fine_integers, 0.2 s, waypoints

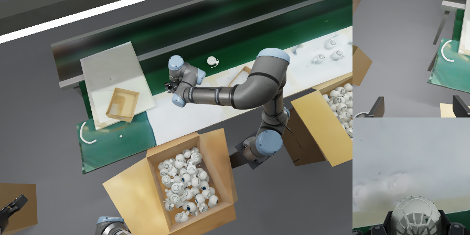R 572 -316 133, 0 0 -100, 37 93 0, 61. L 372 537 544, 49 0 -87, 2 -100 1, 87. Camera 81 22 1379, 26 -18 -95, -57 -82 0
57249,-31636,13284,-5936,-30833,70,6146,37231,53669,54447,30362,409,7919,8717

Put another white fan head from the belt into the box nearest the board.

49351,-21140,13465,-6124,-30795,69,2097,37232,53670,54446,30362,409,7918,8725
